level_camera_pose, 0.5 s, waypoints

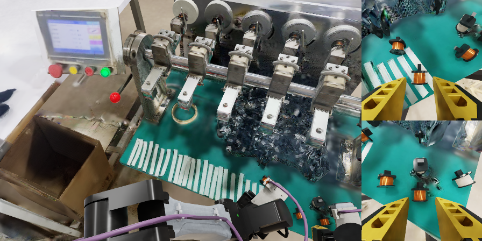R 320 741 112, -2 78 63, 100 -4 7, 43. L 162 741 171, 46 78 42, 68 0 -73, 43. Camera 754, -7 85 53, 100 9 0
R580685278498578563600496507043 L541685293546578542568500427043

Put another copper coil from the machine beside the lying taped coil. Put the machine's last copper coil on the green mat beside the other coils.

R579669278495578562600499509044 L533674286545578544569501428044
